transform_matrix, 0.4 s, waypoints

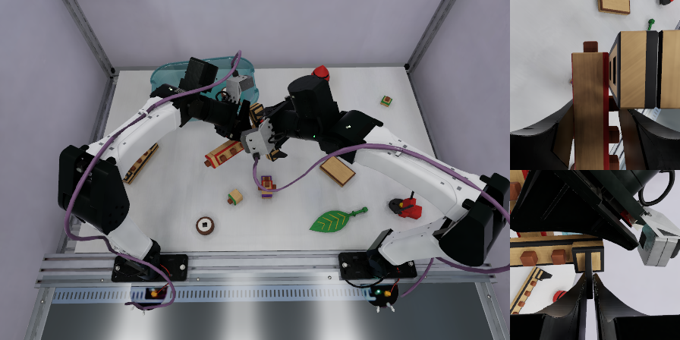R 312 -11 284, 51 68 -52, 43 32 84, 5. L 299 35 199, 13 -78 -61, -68 -51 52, 43. Camera -165 17 872, 48 0 -88, -1 -100 -1
right matrix: -0.742 0.432 0.513 0.312 0.657 0.317 0.684 -0.011 0.133 0.845 -0.518 0.284; gripper: 0.005
left matrix: 0.717 -0.685 0.133 0.299 -0.346 -0.514 -0.785 0.035 0.606 0.517 -0.605 0.199; gripper: 0.043

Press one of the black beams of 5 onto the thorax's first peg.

right matrix: -0.751 0.391 0.531 0.322 0.650 0.302 0.697 -0.019 0.112 0.869 -0.482 0.274; gripper: 0.000
left matrix: 0.691 -0.721 0.048 0.275 -0.369 -0.409 -0.834 0.019 0.621 0.559 -0.549 0.217; gripper: 0.029
